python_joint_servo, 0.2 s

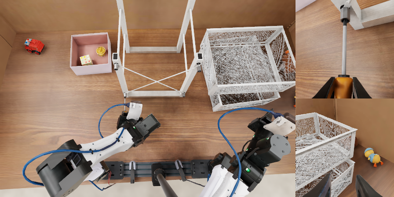R joints -43 15 25 -21 -3 -1, 175 -405 259, 74 -64 -19, -65 -76 0, 29. L joints -54 82 34 -31 -49 -37, 238 141 72, 68 34 -65, 1 -89 -45, 20. Camera 19 47 893, 33 -1 -94, -2 -100 0
right.servo_j([-0.746, 0.261, 0.439, -0.360, -0.046, -0.017])
right.gripper.move(0.029)
left.servo_j([-0.934, 1.434, 0.596, -0.534, -0.853, -0.654])
left.gripper.move(0.020)

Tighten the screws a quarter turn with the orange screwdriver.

right.gripper.move(0.028)
left.servo_j([-0.924, 1.436, 0.596, -0.526, -0.851, -0.643])
left.gripper.move(0.000)
